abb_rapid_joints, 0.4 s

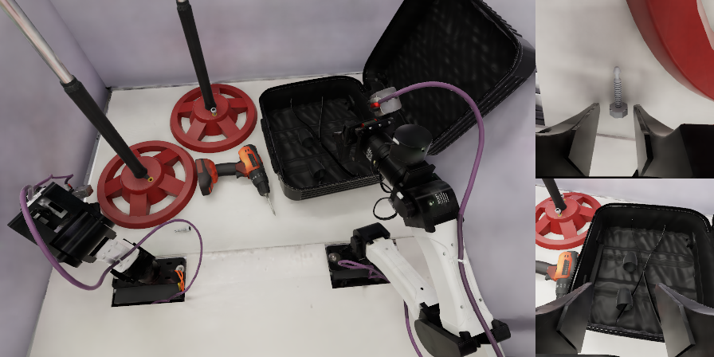R joints 13 30 55 -37 -3 0, 212 -244 331, 94 27 -20, 28 -96 0, 67. L joints 55 80 38 -40 7 40, 116 476 18, 18 4 -98, 25 -97 1, 37. Camera -200 -33 870, 49 -2 -87, -7 -100 -2
T_ROB_R: MoveAbsJ [13.2,30.2,55.3,-36.8,-2.9,0.0], vmax, fine, tool0;
T_ROB_R: g_MoveTo 66.8;
T_ROB_L: MoveAbsJ [54.8,80.3,38.5,-40.0,7.2,40.2], vmax, fine, tool0;
T_ROB_L: g_MoveTo 36.6;

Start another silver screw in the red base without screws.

T_ROB_R: g_MoveTo 67.9;
T_ROB_L: MoveAbsJ [54.8,80.3,37.7,-39.1,7.5,40.7], vmax, fine, tool0;
T_ROB_L: g_MoveTo 35.6;
